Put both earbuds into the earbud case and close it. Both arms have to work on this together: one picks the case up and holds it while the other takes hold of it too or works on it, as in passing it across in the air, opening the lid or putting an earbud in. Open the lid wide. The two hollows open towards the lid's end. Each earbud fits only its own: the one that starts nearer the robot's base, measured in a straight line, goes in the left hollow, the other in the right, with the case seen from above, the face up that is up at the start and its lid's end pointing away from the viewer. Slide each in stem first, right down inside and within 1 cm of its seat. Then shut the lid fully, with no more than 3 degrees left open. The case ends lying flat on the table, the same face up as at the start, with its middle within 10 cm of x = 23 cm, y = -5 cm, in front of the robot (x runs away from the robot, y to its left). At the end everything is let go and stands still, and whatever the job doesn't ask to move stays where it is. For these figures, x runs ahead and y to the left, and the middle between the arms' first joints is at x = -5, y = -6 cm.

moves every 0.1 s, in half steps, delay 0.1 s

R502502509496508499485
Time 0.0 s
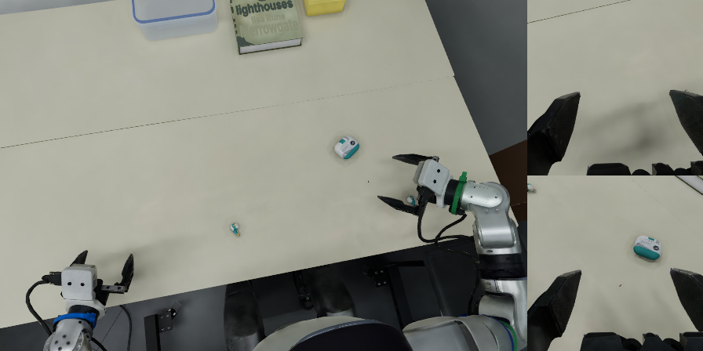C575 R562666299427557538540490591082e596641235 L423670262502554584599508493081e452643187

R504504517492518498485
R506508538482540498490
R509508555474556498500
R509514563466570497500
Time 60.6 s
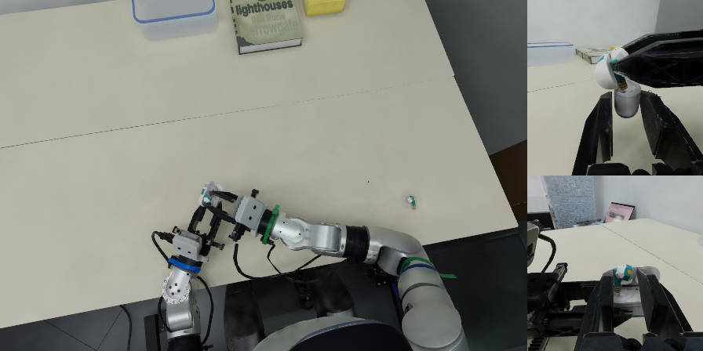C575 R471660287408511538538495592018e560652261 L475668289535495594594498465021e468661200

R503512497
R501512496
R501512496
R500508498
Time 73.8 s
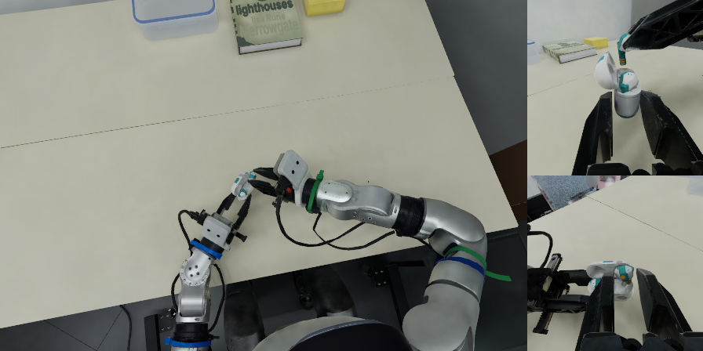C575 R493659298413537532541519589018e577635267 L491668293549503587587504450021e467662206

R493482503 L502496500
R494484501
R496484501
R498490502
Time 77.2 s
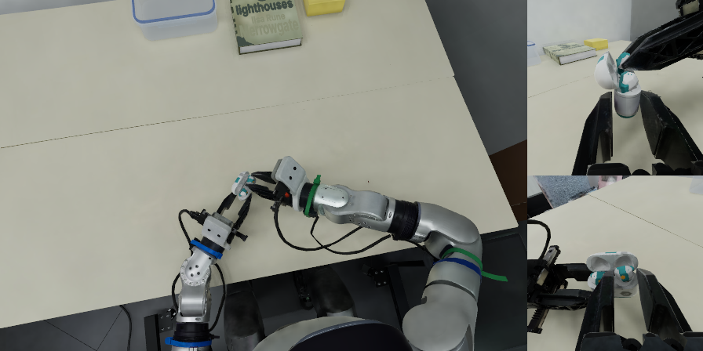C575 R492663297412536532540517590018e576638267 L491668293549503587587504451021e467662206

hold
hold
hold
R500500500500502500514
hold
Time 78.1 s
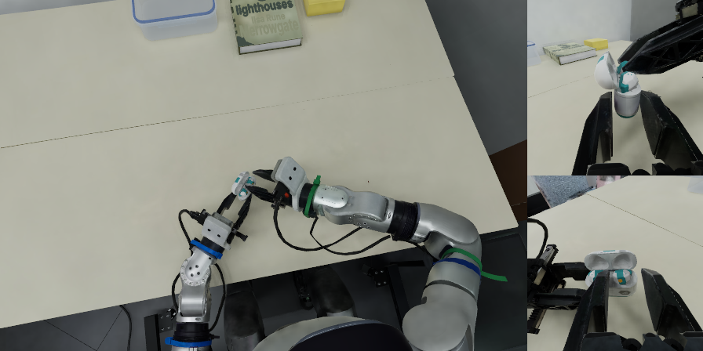C575 R492663297413536533541517590022e576638266 L491668293549503587587504450021e467662206

hold
hold
hold
hold
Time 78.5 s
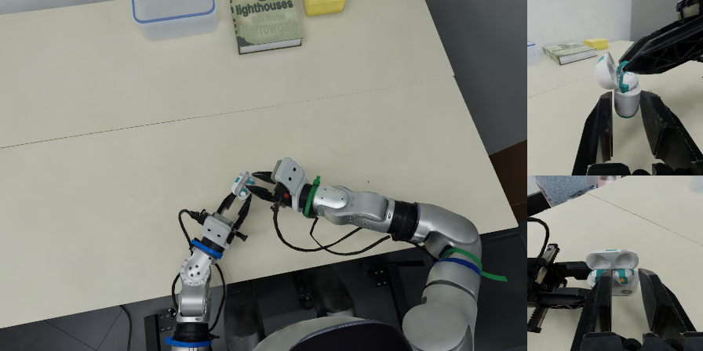C575 R492663297413536533541517590021e576638266 L491668293549503587587504450021e467662206

R502498502
R503494505501498504500 L499500504499500504490
R505490505503498507500 L501500506501500506490
R506480510502496509500 L500502510503498515490
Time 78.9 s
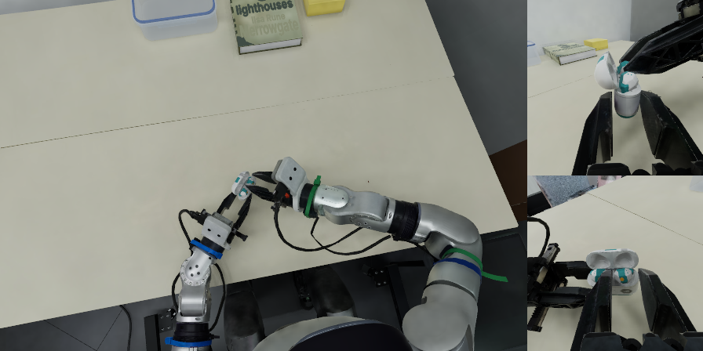C575 R492663297412536532540518590021e577637266 L491668293550503587587504450021e467662206

R512478511503496507500 L499502514504494519490
R505478513497496485500 L500504518505494526490
R495474515493496466500 L500504520504494528490
R489482512485494446500 L502504521506492530490
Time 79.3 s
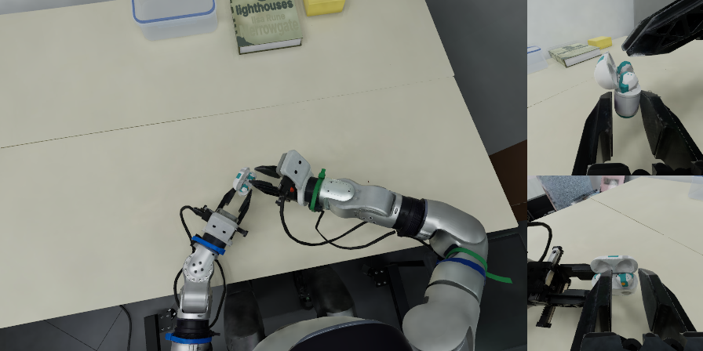C575 R493658299412537530538516591021e576634268 L491668296547506588587515453021e467662208

R494496509481496439500 L499506522506492530490
R494506517478494442500 L499504522508492530490
R497514524476492450500 L499504522508492530490
R497518532478492460500 L497508522506492530490
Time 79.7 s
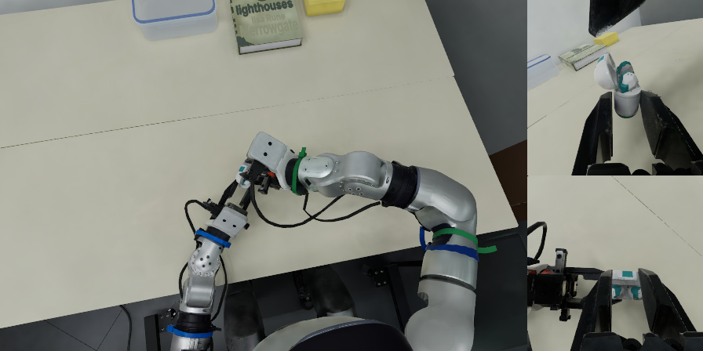C575 R489654301429567520535511593021e564620277 L491668300541510591584534458021e466662211

R498518536481492467500 L499508522504492529490
R501522535487494475500 L498506520503492525490
R505526534492496480500 L499506516503492523490
R507524526495500485500 L500502510503496515490
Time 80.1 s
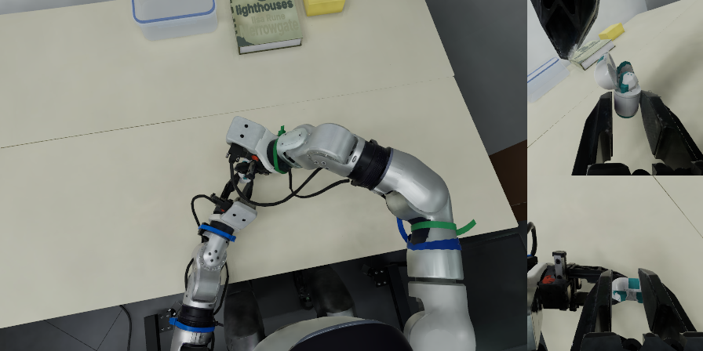C575 R487656304438578508531515594021e552614279 L491669303536514592580546462021e466662213

R504516519499500487500 L501500506503498507490
R505508515502502492500 L499498504
R505502513503502495500 L497498503
R506500511 L497498503
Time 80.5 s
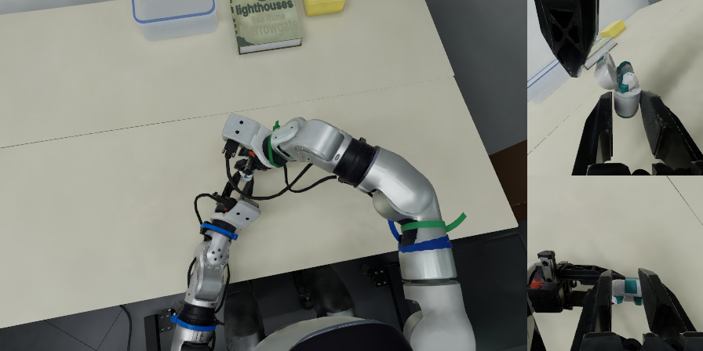C575 R486659306442581505531516594021e548613279 L491669304535514593578550463021e466662214

R504498509 L497498503
R504498509
R504498509
R502498509
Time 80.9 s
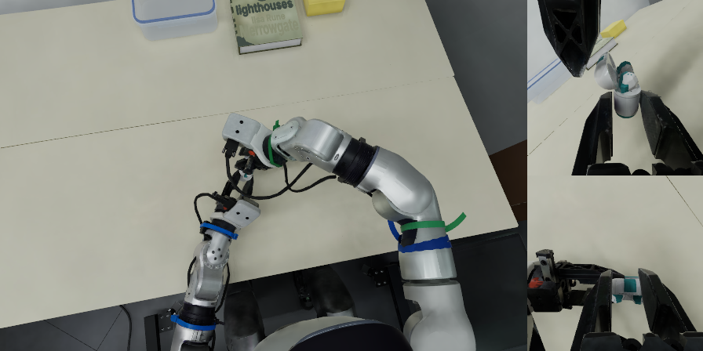C575 R487659306443582506531515594021e548613279 L491669304534514593578550464021e466662214

R501498504
hold
hold
hold
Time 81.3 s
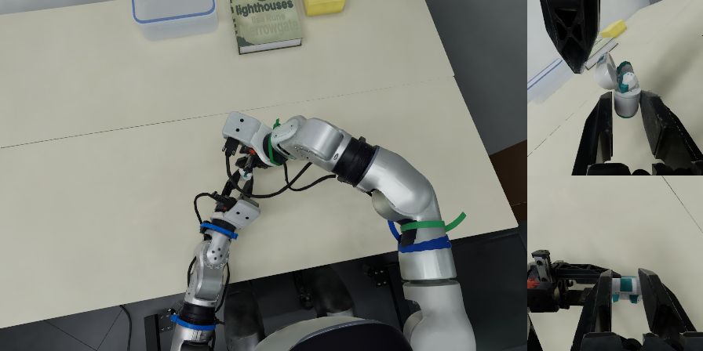C575 R487659307443582507532515594021e548613279 L491669304534514593578550464021e466662214

R506502499502502502500
R511504498
R511508494501500506500
R504506489500500510500
R506502489501500513500
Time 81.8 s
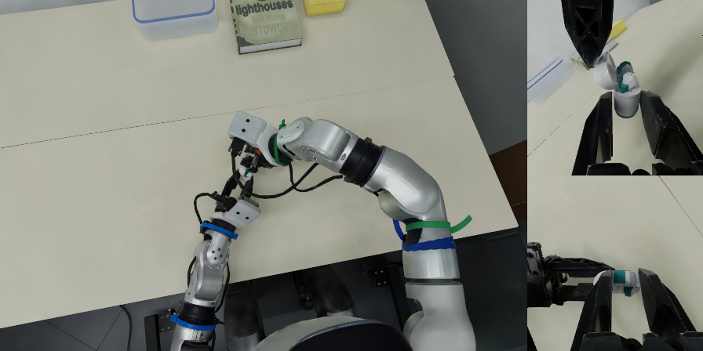C575 R490660308442581509533513594021e551614279 L491669304534514593578550464021e466662214

R509500488499500512500
R509500486499500512500
R507500487501500513500
R505500487503500515500
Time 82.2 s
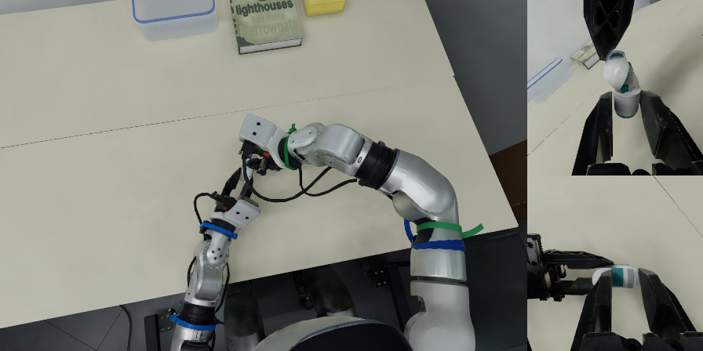C575 R492661307438578511533512594021e557616279 L491669304534514593578550464021e466662214

R505500487502500517500
R501498488501500515500
R498498489501500515500
R498500491501500515500
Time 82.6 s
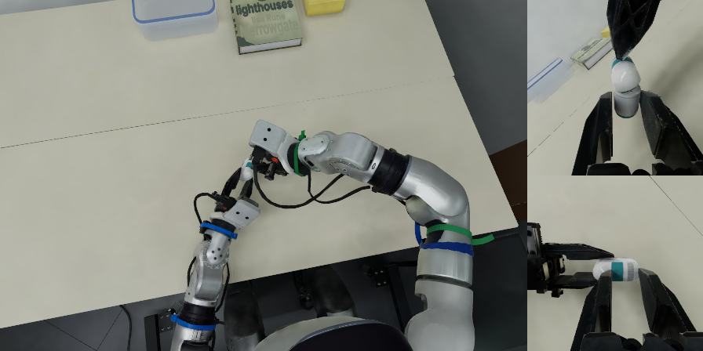C575 R494662306434574513533512594021e563619278 L491669304534514593578550464021e466662214

R500500492501500513500
R499500494503500513500
R499504494503502513500
R501506496503502513500
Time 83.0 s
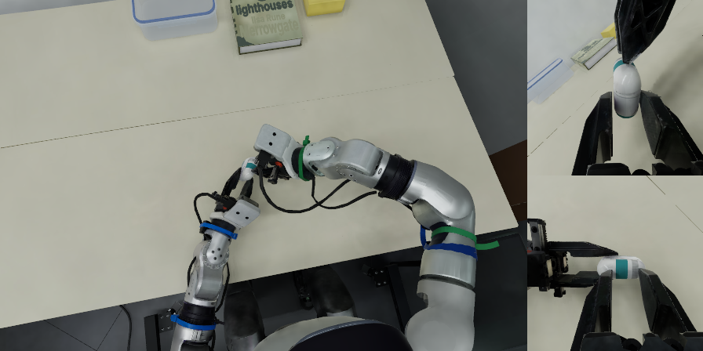C575 R495663305429569514532514594021e566621277 L491669304534514593578550464021e466662214

R497504497503502513500
R497502497504500509500
R497504497503500507500
R497502497
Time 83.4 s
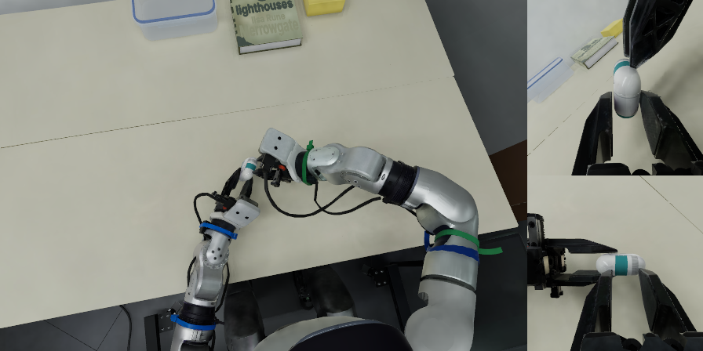C575 R495664304426565516533514594021e568624276 L491670304534514593578550464021e466662214

R497502497
R498502498 L502498498
R499502496
R497502495
R497502495
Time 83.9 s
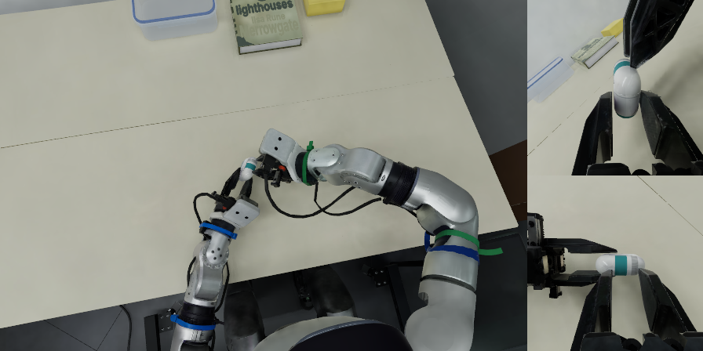C575 R495664304426565517532513594021e568624275 L490670304534514593579550464021e466662214

R497500497 L502498500
R497500495 L504498501
R498500498 L504498501
hold
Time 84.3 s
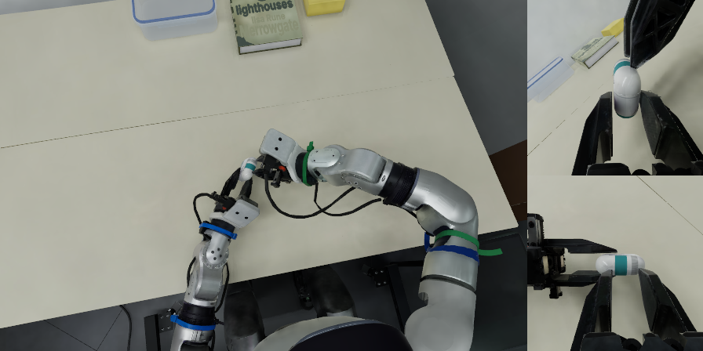C575 R495664304425564517533514593021e569624275 L490670304534514593579550464021e466662214

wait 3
R503500497498500498500 L502498498
R509498496
R520498492511498496513 L505500495494506490490
R528498492526498495513 L510500490486510479490
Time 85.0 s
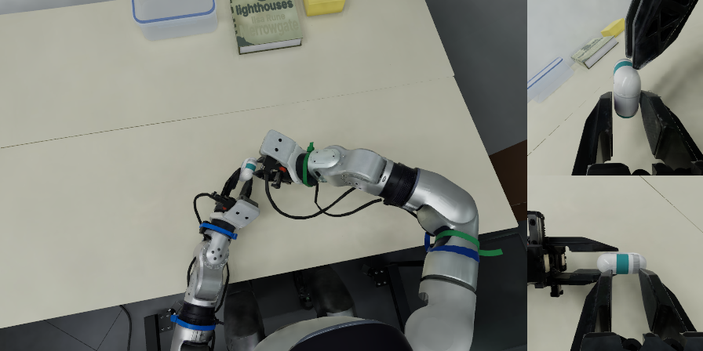C575 R496665304426565517532513594024e570625275 L491669304534514593578550463021e466662214

R532500486552490495525 L512504484477514464490
R528498486574484498518 L506508481469514456490
R529496482586474498526 L505514478465516454490
R525490481590466501518 L505516477463516453490
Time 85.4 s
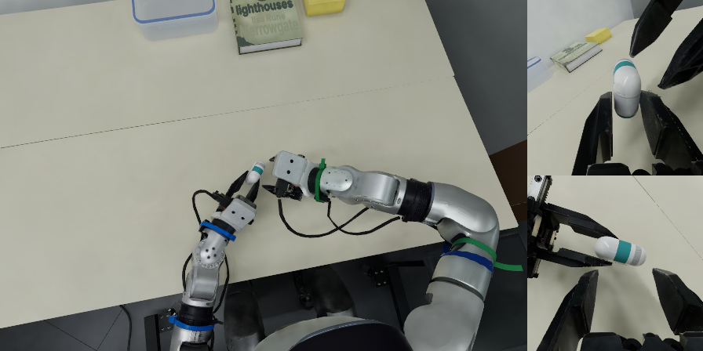C575 R502666301426560530527485595053e577626271 L495668301547516587581531450021e466662214

R519490480586458498510 L507518477462516451490
R513494476580454497500 L507518477462516451490
R509502475573448495500 L507518477462518451490
R509510475567446492500 L507518477462518451490
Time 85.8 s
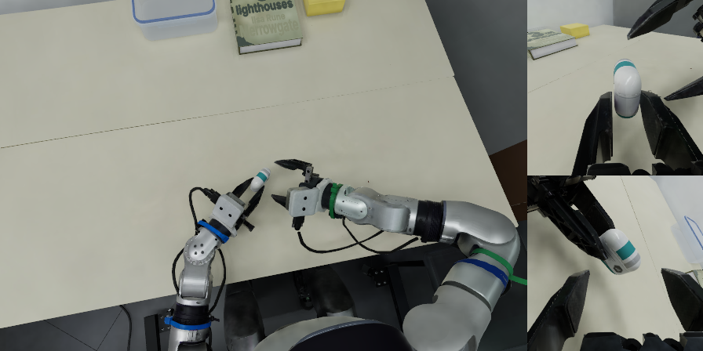C575 R505665297416541536502437577066e584627266 L498669297563515576577495437021e466662215

R514516474561444493500 L509518475461518453490
R518520471555442491500 L509518475461518453490
R519520478538454494500 L506516481467514462490
R516516481526464493500e498508500 L503514486474508470490
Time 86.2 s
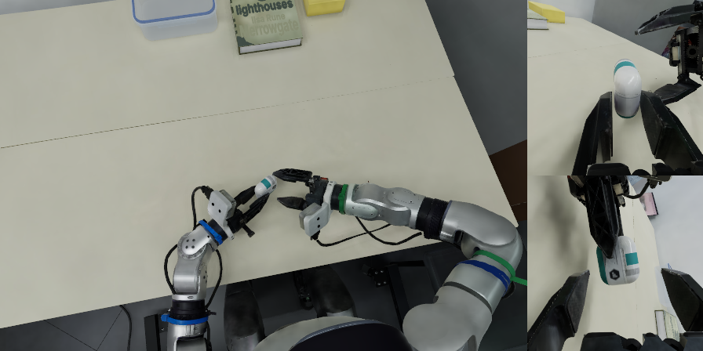C575 R506666294409534523481417552066e585628265 L501670294574511566566468432021e466661216

R510508490513482497500e500508498 L498512491483502482490
R508500500506492499500 L495510495490500490490
R505500503 L493510496493500496490
R505500503 L493510496493498496490
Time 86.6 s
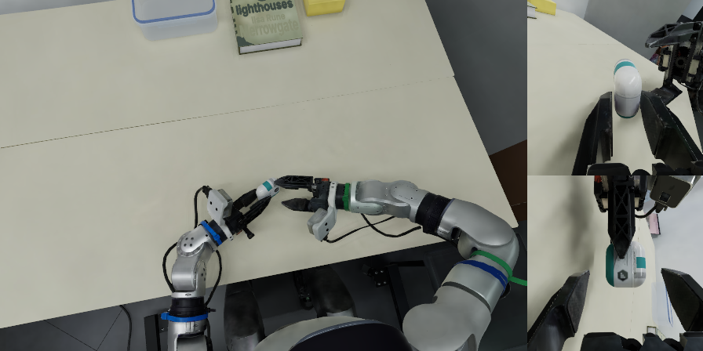C575 R507668291407534514474413542066e584629265 L502670292577509563560458432021e466661217

R505500503 L493508496493498496490
R505500503 L493508496493498496490
R503500503 L494508499494498499490
L496508499
